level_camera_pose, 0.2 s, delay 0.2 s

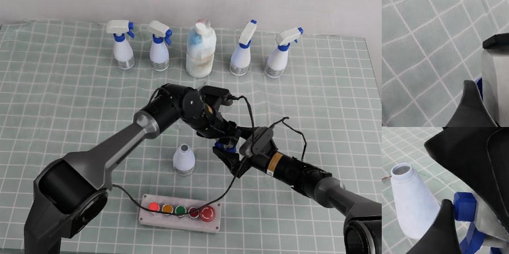R 109 736 329, -77 30 56, 63 17 76, 74. L 107 730 335, 55 84 2, 73 -47 -50, 41. Camera 861, 3 90 44, 100 -3 0
R527684332423530556563517576074 L527683334555584502573453450041

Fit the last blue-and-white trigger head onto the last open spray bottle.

R527684332423530556563517576066 L527683334555583502573453450014
